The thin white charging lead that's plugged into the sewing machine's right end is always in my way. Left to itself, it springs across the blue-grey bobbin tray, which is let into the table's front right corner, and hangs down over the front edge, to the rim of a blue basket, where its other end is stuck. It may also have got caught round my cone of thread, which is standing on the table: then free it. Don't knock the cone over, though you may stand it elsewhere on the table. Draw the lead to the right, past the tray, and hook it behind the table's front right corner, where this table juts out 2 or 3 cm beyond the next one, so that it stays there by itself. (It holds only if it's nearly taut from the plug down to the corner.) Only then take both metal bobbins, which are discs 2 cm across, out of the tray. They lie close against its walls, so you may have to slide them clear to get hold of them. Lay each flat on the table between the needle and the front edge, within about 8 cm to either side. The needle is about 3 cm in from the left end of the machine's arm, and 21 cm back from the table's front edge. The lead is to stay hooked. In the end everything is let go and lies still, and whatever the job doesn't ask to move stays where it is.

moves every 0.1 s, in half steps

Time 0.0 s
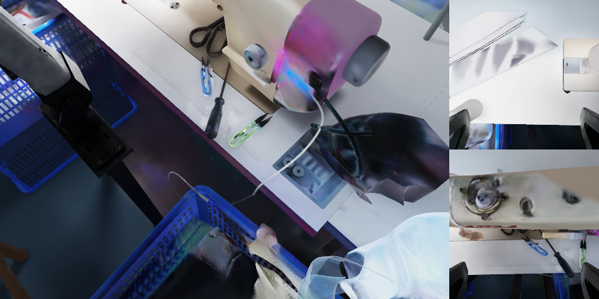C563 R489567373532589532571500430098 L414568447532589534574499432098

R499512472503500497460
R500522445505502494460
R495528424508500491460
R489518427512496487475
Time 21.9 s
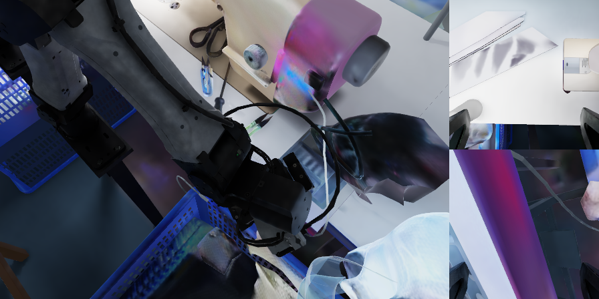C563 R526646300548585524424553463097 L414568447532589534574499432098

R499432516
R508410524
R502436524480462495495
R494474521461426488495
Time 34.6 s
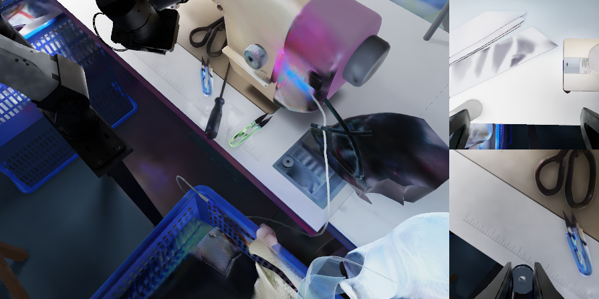C563 R469619366505590544599502484019 L414568447532589534574499432098

R452528557500492500500
R456526558501492499500
R459526561501494499500
R462526561503494497500
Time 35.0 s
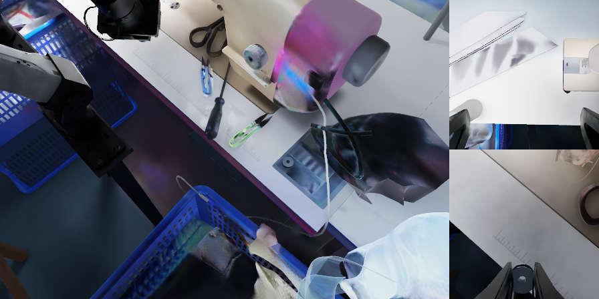C563 R459622377498589545600504497019 L414568447532589534574499432098

R465526563504494496500
R465526566504494496500
R467526567506496497500
R467526570507494496500
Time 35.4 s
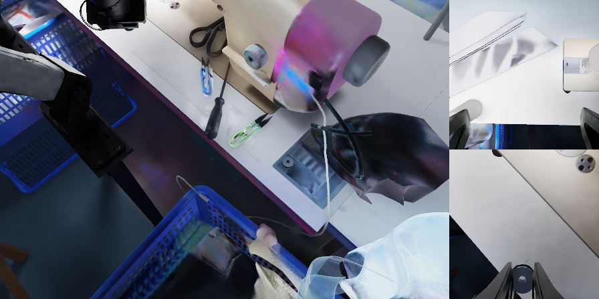C563 R449625387492588546599504509019 L414568447532589534574499432098

R468526572507494496500
R467528573508492494500
R467528576508492494500
R468526574511492494500
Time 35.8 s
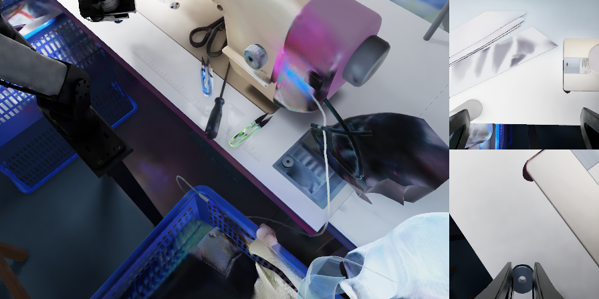C563 R440629397486588545598504521019 L414568447532589534574499432098

R482542560511500494500
R496554545511506494500
R508550529510510493500
R512538519507508493500
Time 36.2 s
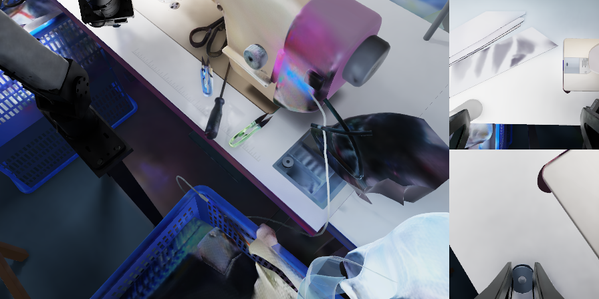C563 R437637401485588546597504523019 L414568447532589534574499432098

R513520521510508493500
R512518517508508494500
R510518507505506494500
R509516503503506494500
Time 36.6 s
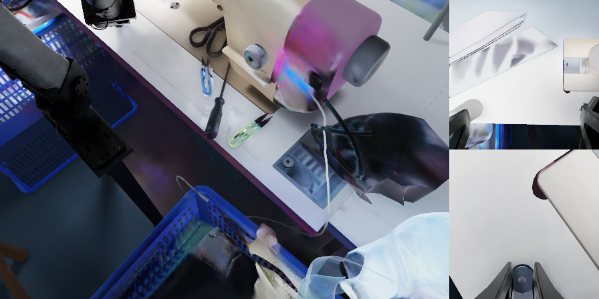C563 R438638403486587548597503522019 L414568447532589534574499432098

R509512503503506494515
R509510503501506496515
R508512500501506496510
R508512500500506497500
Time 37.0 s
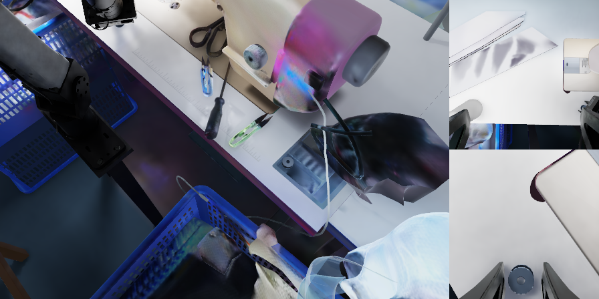C563 R438638404487586549598502522034 L414568447532589534574499432098

R507510498500506497500
R504508498
R503486494
R501464493
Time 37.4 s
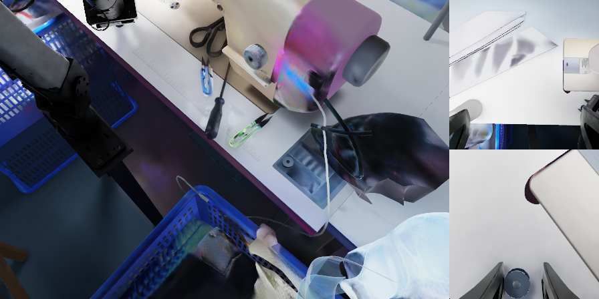C563 R439638404489586550598501520034 L414568447532589534574499432098

R502432486
R507400484
R507416490
R502452486
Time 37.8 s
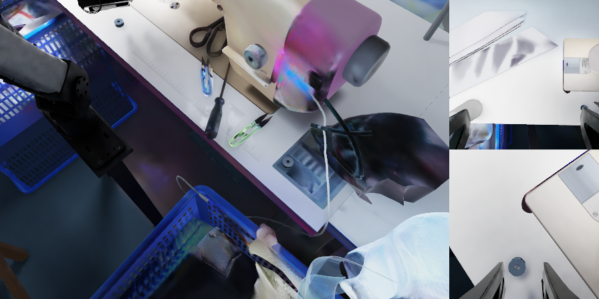C563 R440627404491585552598499518034 L414568447532589534574499432098

R498490482493496502500
R497494486493496502500
R500490494
R500488500
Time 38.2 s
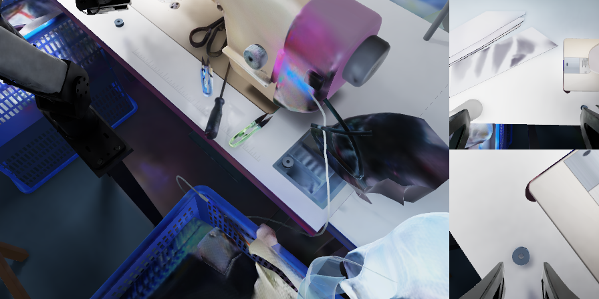C563 R439628401490587548598501519034 L414568447532589534574499432098

R502484504
R500484506506496500500
R500488506
R497492503
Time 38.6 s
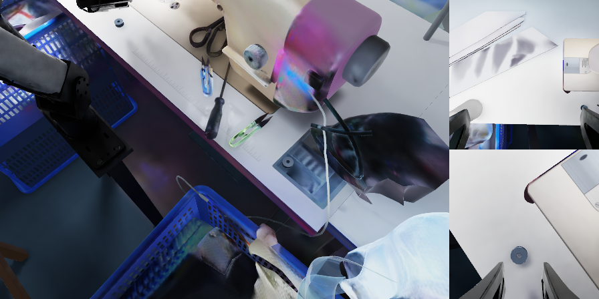C563 R440626401490587549598500520034 L414568447532589534574499432098

R497496503
R497498503
hold
hold
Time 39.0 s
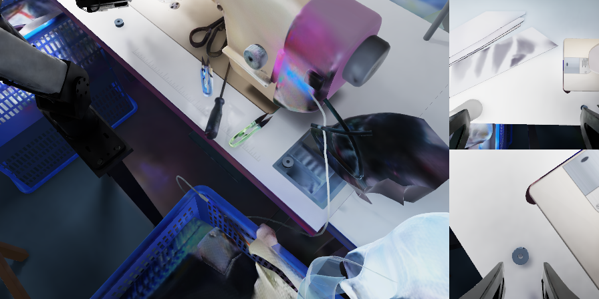C563 R439626402489587549598501521034 L414568447532589534574499432098

hold
R519496480499516504500
R538492456497532509500
R552492436496544513500
R550502421489548517500
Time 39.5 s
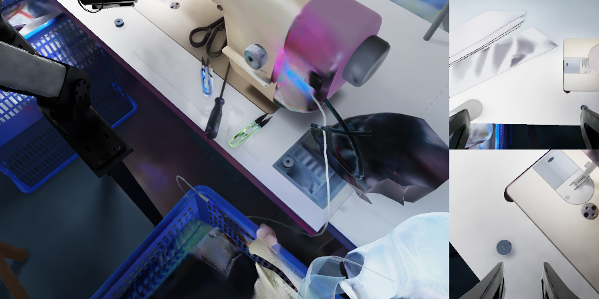C563 R447621398496584554600501505034 L414568447532589534574499432098

R544516412485550522500
R540520411482550525500
R537520411484550526500
R536518413487548526500
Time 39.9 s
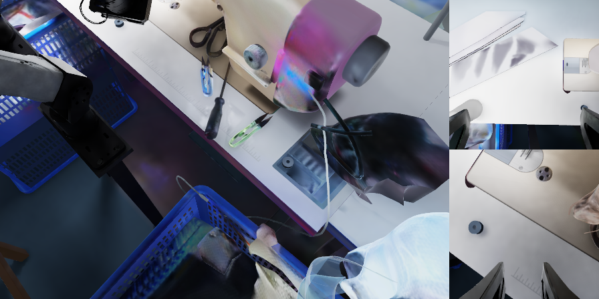C563 R457620386505585552597508478034 L414568447532589534574499432098

R534514414487548526500
R533510418489546526500
R533506421491544524500
R536498427492544523500
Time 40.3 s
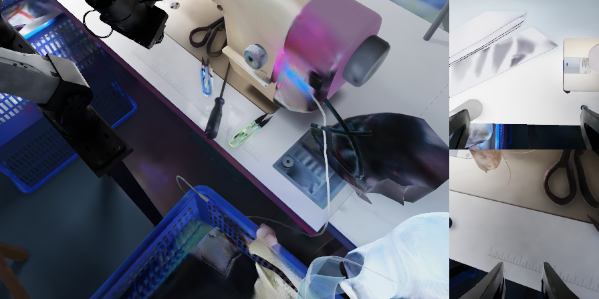C563 R466620373511588547585516450034 L414568447532589534574499432098

R538496431494542521500
R536498432494540521500
R535500431495540523500
R536500432495540523500
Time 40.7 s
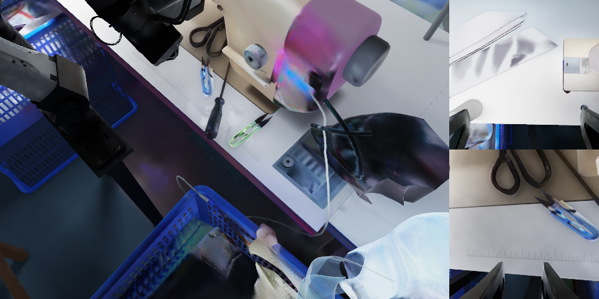C563 R475618361516590542567521429034 L414568447532589534574499432098

R535500437499540521500
R532502442503540520500
R528504447508542518500
R530504451510544515500
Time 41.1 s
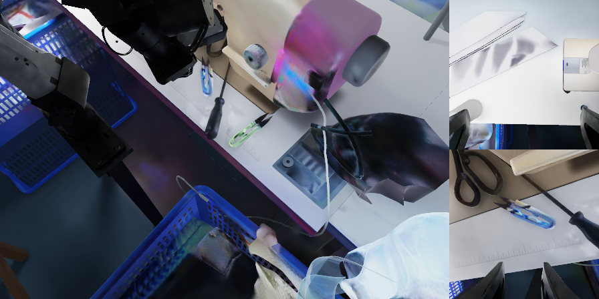C563 R483618350520590539547525416034 L414568447532589534574499432098

R531502452513546515500
R534502452513548515500
R538502454513550515500
R541502454515550514500
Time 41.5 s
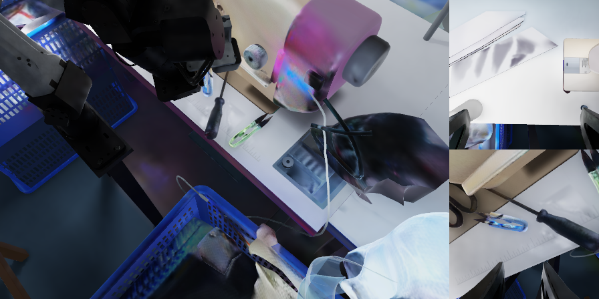C563 R488617342525589537523532408034 L414568447532589534574499432098

R542504452516552512500
R544504451516552512500
R545510452514552511500
R545512452514552511500
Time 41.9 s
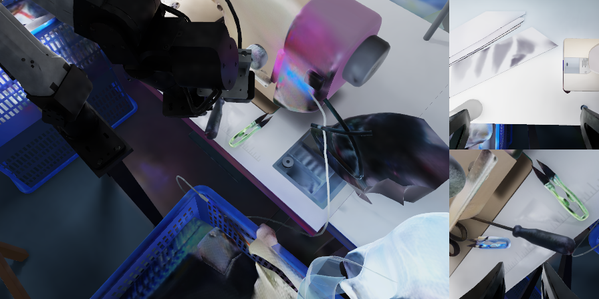C563 R495618333530588536498538408034 L414568447532589534574499432098

R545518449517554511540
R548522446517554511540
R551528443519554509540
R551532443519554509524
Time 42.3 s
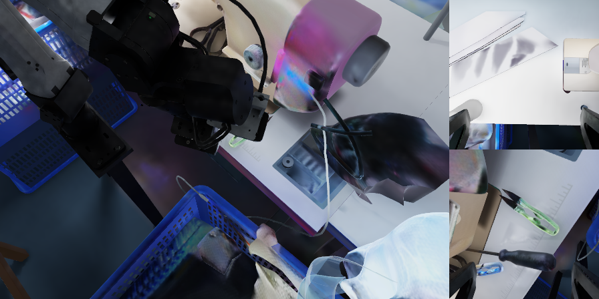C563 R501621325535588533472544415089 L414568447532589534574499432098

R552536442520554508514
R552540442520554508500
R552544442519554507500
R552546439519554507500
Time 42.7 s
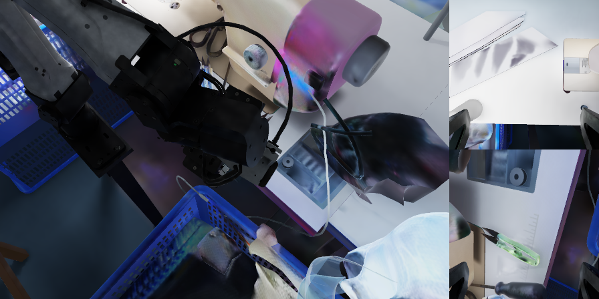C563 R508627316540586531449549429096 L414568447532589534574499432098

R537532458514540505500
R537528461513536504500
R533526465513534504500
R533532462511534505500
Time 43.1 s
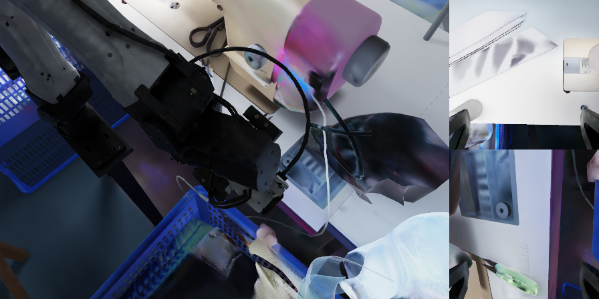C563 R513631310544585528437552442096 L414568447532589534574499432098

R520530473509526505500
R518526475509524505500
R515522476507522504500
R515524476509520505500
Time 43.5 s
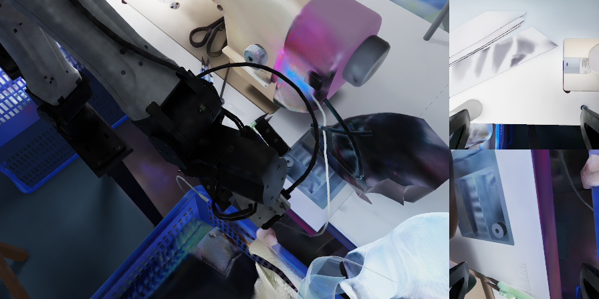C563 R516633306546585527431553451096 L414568447532589534574499432098

R512526478507518507500
R512524481506516505500
R509524484506516505500
R508524483506516505500
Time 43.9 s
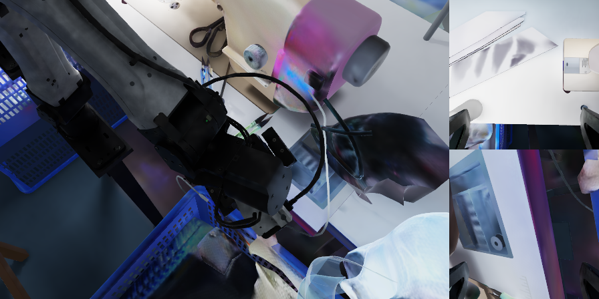C563 R518635304547585526428553456096 L414568447532589534574499432098

R507524481506516505500
R505522486503512506500
R501518490503508506500
R500516494502506504500
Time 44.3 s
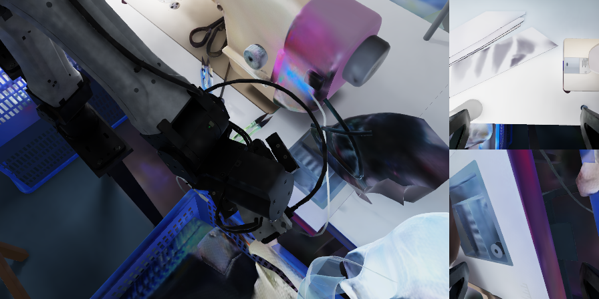C563 R519636303548584525426554460096 L414568447532589534574499432098

R497518494502506504500
R497518494503504506500
R496520496502504507500
R494518497502504507500
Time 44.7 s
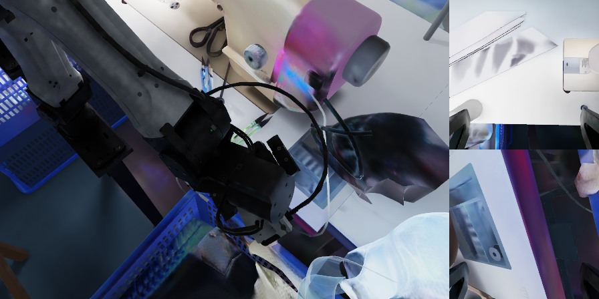C563 R519637302547585525425553461096 L414568447532589534574499432098

R496510499
R497504497
R497502497
hold
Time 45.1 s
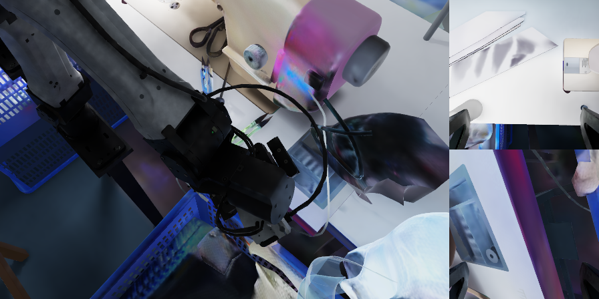C563 R518638302546585525424553462096 L414568447532589534574499432098

hold
hold
hold
hold
R502512516
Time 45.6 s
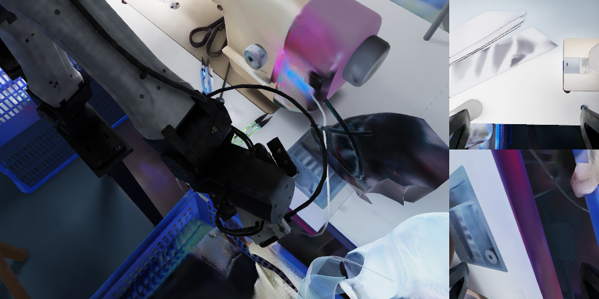C563 R518638302546585524424552462096 L414568447532589534574499432098

R504524531
R504534542
R501542551
R501534534
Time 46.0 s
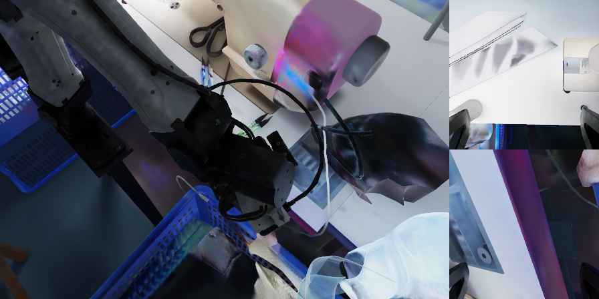C563 R518642308545586525423551462096 L414568447532589534574499432098

R503524514
R504518501
R503518503
R497524506
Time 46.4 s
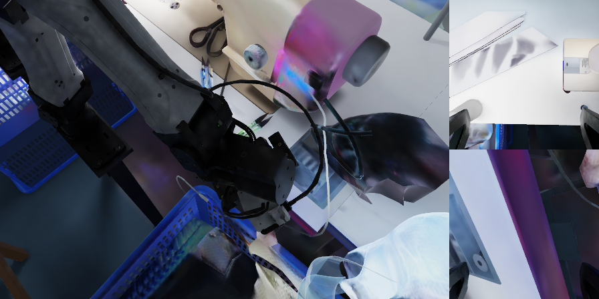C563 R520644308546585524423552463096 L414568447532589534574499432098

R495530506
R493534507
R496536507
R497534506
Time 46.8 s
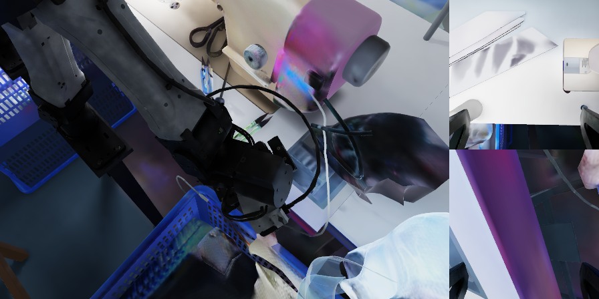C563 R520648308547585524424553463096 L414568447532589534574499432098

R495536506
R488534510
R481534512502500507500
R482532505500500508500
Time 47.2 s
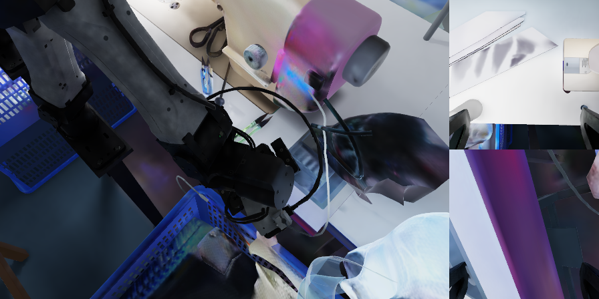C563 R522648307550583524426555462096 L414568447532589534574499432098

R484532496502500510500
R487532488502500510500
R489532479500500511500
R488532478499500513500
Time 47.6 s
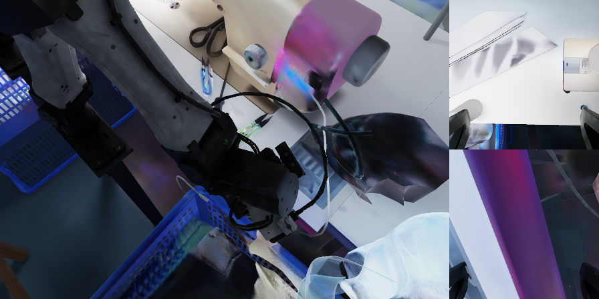C563 R525648305552582525427558463097 L414568447532589534574499432098

R485530475499500513500
R477510484498500514500
R471490492498500514500
R472474501498498514500
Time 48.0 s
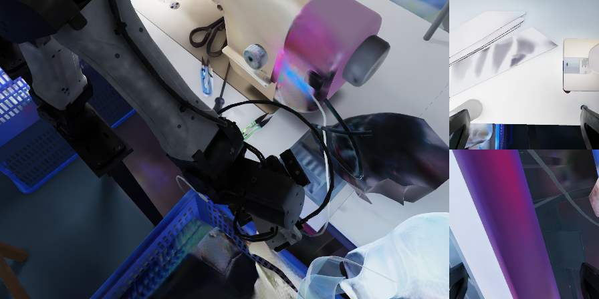C563 R525648303550583525426556464097 L414568447532589534574499432098

R473458502497498511500
R497424503496498507500
R524396504
R527412501476460488495
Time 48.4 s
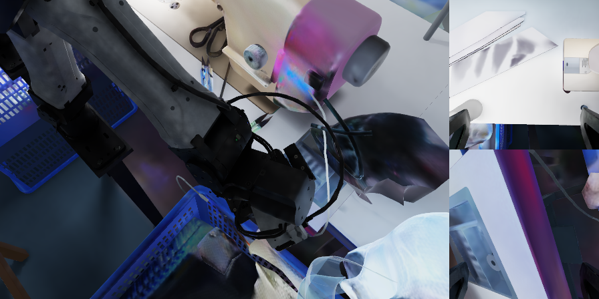C563 R526639301547585523424553462096 L414568447532589534574499432098

R510444507458424480495
R486482515444396478492
R483494515434380474492
R492490512428370468492
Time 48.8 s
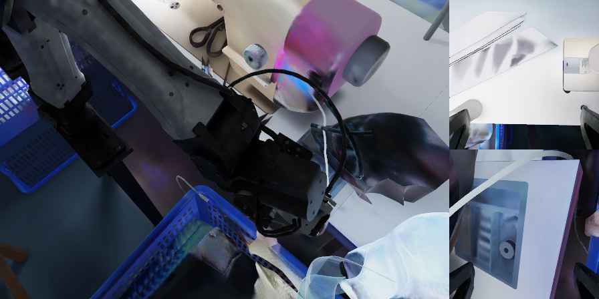C563 R527636301546586524455545423085 L414568447532589534574499432098

R495488509425366465492
R497488509425364463492
R500486508424362461492
R500486508424362461492
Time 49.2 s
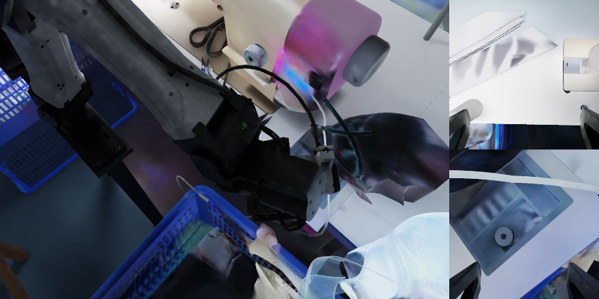C563 R527636301544587524518517403073 L414568447532589534574499432098

R500486508424362461492
R506488517452394472492
R512490522477426484492
R516490526498454493492
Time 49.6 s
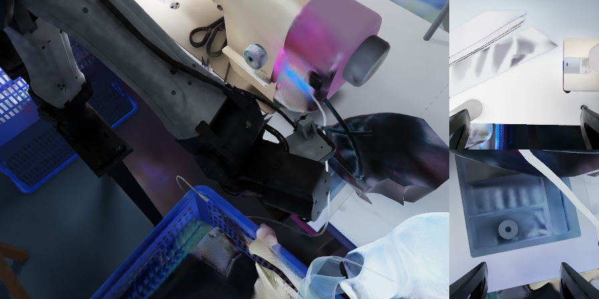C563 R529634301544587523561491421061 L414568447532589534574499432098

R508498529507470498492
R500504535514478505492
R500504538519480507492
R505502538521482506492
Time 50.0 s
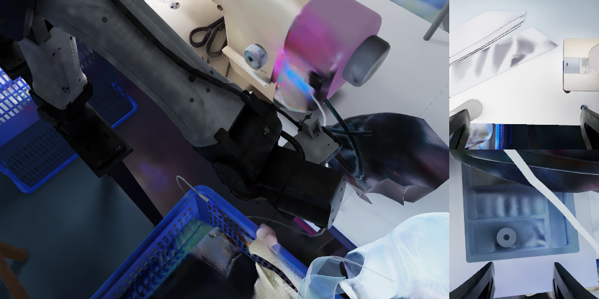C563 R531635302540587529567493426049 L414568447532589534574499432098

R504502540521482506492
R498502537519486507492
R495500534516488504492
R492498531511490503492
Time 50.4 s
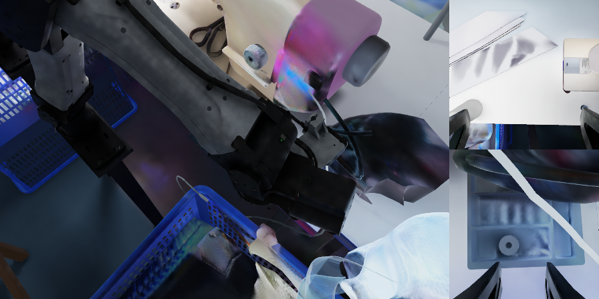C563 R532635303537586534570498429037 L414568447532589534574499432098

R494496527510492501495
R495496526510492501500
R496496524508494500500
R498496520508494500500
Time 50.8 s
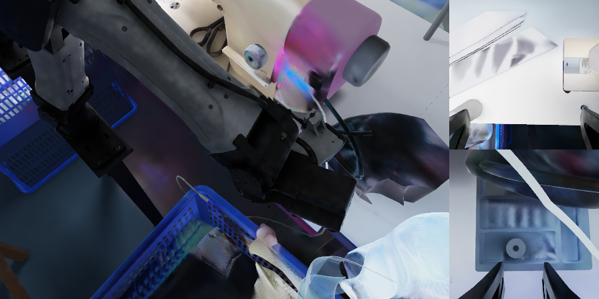C563 R531635305536586537572500430034 L414568447532589534574499432098

R497498511506496500500
R497500506
hold
hold
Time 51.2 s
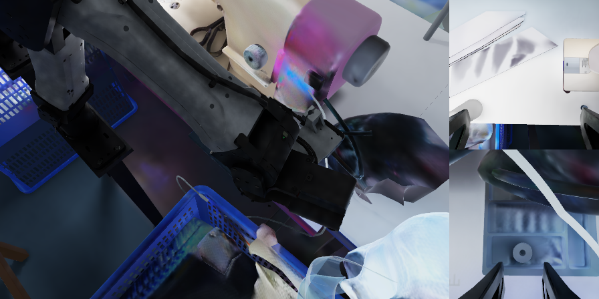C563 R531635307535585540573502431034 L414568447532589534574499432098

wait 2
R509508508
R515514517497502500500
R518518522
R516514515496504502500
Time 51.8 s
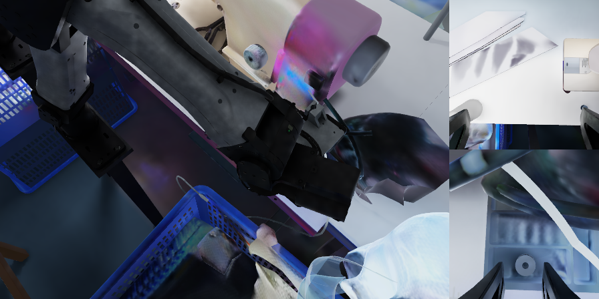C563 R533636310535585540574501433034 L414568447532589534574499432098

R507520504497506503500
R501526496496506504500
R500528492496506504500
R498528493494506503500
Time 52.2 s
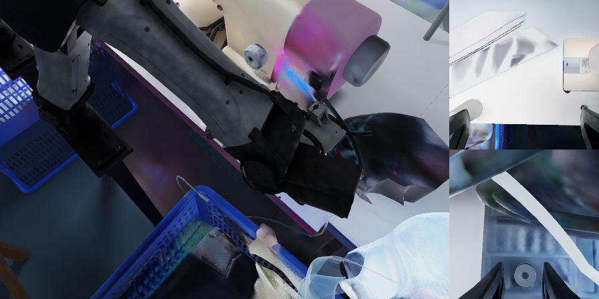C563 R534638311535585541574502433034 L414568447532589534574499432098

R496528493496506502500
R496530493496506502500
R496526493494506503500
R497520494496506504500
